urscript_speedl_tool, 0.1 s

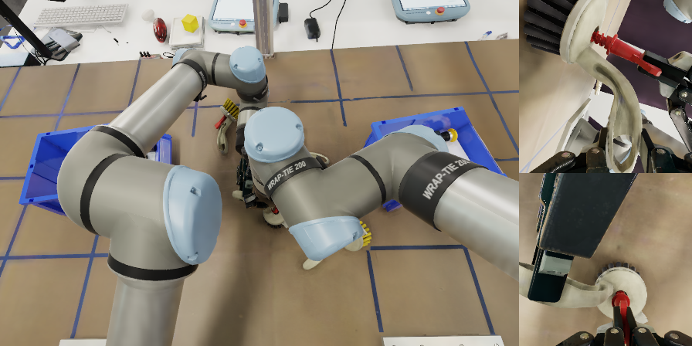R 3 578 176, 0 100 0, 97 0 25, 5. L -67 574 202, -8 9 -99, 40 -91 -11, 30. Camera 687, -5 91 41, 100 6 0

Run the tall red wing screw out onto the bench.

speedl(in_tool([0.002, -0.001, -0.030, 0.01, 0.02, 0.02]), a=5) # right
rq_move(255) # right
speedl(in_tool([0.000, 0.000, 0.000, 0.00, 0.00, 0.00]), a=5) # left
rq_move(255) # left
